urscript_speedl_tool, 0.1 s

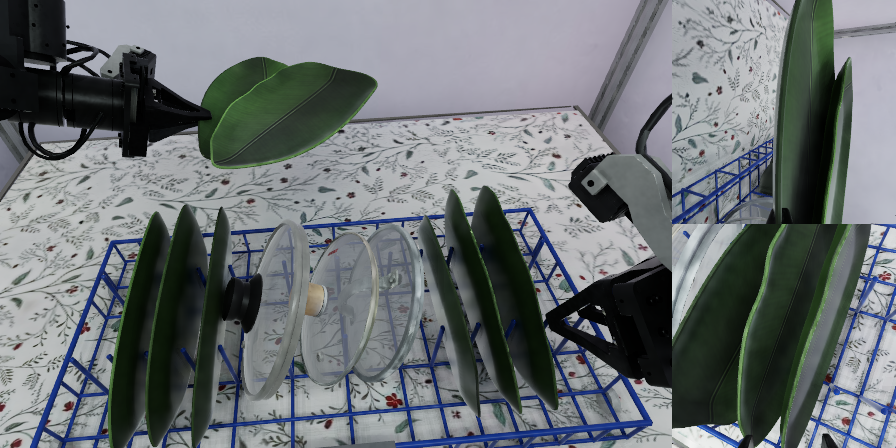R 188 310 182, -39 80 46, 88 18 44, 35. L -178 280 454, 85 39 35, 40 -92 4, 2. Camera 486, -3 73 69, 100 3 0

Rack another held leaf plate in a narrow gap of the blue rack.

speedl(in_tool([0.083, 0.016, 0.022, 0.07, 0.32, -0.65]), a=5) # right
rq_move(159) # right
speedl(in_tool([0.000, 0.000, 0.000, 0.00, 0.00, 0.00]), a=5) # left
rq_move(255) # left
